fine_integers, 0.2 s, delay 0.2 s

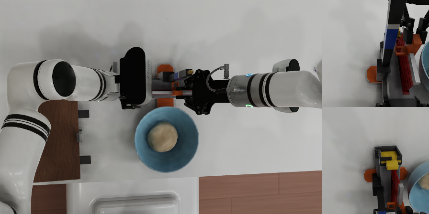R 330 -5 132, -1 49 -87, -100 -2 0, 11. L 339 75 47, 1 -55 -84, -100 -2 0, 44. Camera 303 205 854, 0 -22 -98, 1 -98 22
32970,-536,13248,-19554,19181,5057,1098,33934,7494,4703,19171,-18709,5659,4400

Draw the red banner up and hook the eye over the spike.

33260,-46,22676,-19518,19006,5168,0,34131,7858,4430,19276,-18744,5636,18
